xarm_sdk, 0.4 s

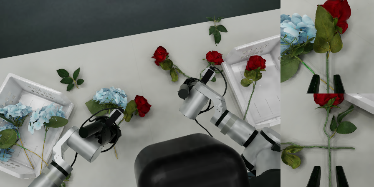R 419 -273 77, 41 -30 -86, -73 -67 -11, 23. L 335 108 84, 29 -41 -87, -82 -57 0, 21. Camera 138 42 1158, 28 -7 -96, -24 -97 0
right.set_servo_cartesian([418.6, -272.6, 76.7, -172.4, -30.1, -51.1])
right.set_gripper_position(231)
left.set_servo_cartesian([334.8, 108.4, 83.8, -179.9, -30.0, -55.4])
left.set_gripper_position(212)

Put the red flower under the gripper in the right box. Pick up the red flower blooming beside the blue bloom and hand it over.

right.set_servo_cartesian([434.6, -287.2, 28.0, -173.1, -29.8, -50.8])
right.set_gripper_position(166)
left.set_servo_cartesian([346.1, 90.4, 33.6, -180.0, -29.9, -55.0])
left.set_gripper_position(165)
